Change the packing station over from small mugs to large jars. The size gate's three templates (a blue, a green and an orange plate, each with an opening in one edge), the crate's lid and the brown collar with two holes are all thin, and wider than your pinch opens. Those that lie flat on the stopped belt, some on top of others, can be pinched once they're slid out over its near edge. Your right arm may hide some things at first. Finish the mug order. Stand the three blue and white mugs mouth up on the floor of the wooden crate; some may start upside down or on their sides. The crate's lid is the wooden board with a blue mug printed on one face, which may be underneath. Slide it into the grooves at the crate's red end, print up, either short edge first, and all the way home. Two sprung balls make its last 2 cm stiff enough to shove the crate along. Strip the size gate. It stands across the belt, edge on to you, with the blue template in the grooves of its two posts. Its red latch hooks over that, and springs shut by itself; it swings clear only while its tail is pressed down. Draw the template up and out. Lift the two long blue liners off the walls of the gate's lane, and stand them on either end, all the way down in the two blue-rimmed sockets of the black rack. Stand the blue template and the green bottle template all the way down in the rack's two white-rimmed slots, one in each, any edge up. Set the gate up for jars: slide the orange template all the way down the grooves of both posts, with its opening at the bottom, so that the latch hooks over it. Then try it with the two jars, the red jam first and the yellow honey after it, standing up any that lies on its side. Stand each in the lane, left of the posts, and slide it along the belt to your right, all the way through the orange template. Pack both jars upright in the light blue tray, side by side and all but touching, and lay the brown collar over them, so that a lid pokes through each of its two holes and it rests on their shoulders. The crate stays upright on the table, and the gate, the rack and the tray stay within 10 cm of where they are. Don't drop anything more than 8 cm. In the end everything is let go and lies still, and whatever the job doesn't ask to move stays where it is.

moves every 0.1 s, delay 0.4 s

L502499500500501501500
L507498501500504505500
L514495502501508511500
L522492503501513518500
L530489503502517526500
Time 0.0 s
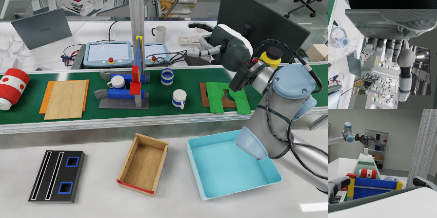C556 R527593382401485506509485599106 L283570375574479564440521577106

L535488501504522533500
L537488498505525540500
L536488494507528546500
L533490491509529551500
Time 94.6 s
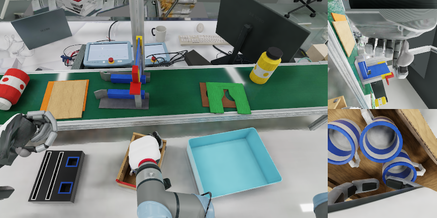C556 R493689320518598511447500585010 L430621311600499506494474596000

R500489502
R500491502
R499492502
R499492502
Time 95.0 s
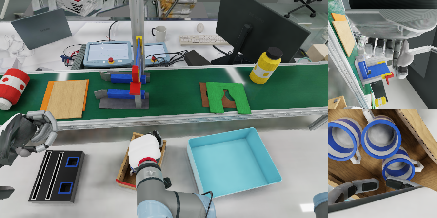C556 R493686320518598511447500585010 L430621311600499506494474596000

R499493502
R499492502
R499492502
R499492502
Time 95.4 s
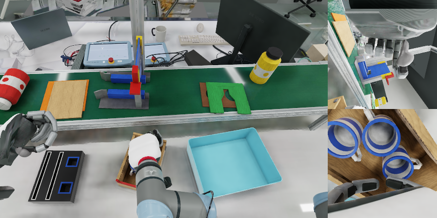C556 R493685320518598511447500585010 L430621311600499506494474596000

R499492501
R499492501
R499493501
R499493502
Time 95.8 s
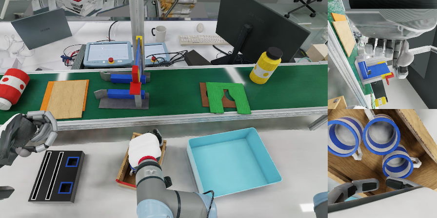C556 R493684320518598511447500585010 L430621311600499506494474596000

R499493502
R499493502
R499493502
R498494502
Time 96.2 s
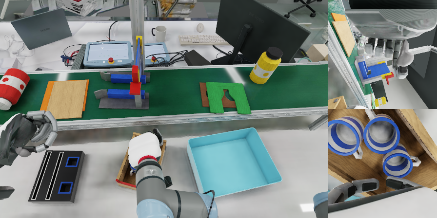C556 R493683320518598511447500585010 L430621311600499506494474596000

R498494502
R498495502
R499496502
R499496502
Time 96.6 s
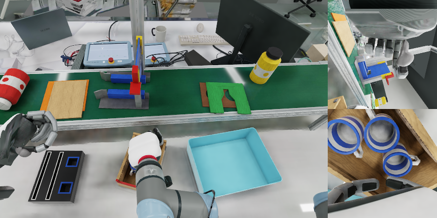C556 R493682320518598511447500585010 L430621311600499506494474596000

R499496502
R499497501
R499497501
hold
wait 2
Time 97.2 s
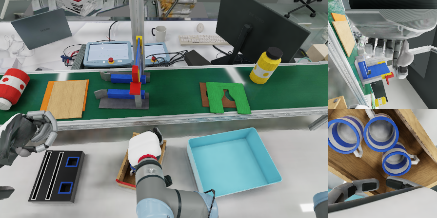C556 R493681320518598511447500585010 L430621311600499506494474596000

hold
hold
L502502502500500502500
L507508508502500508500
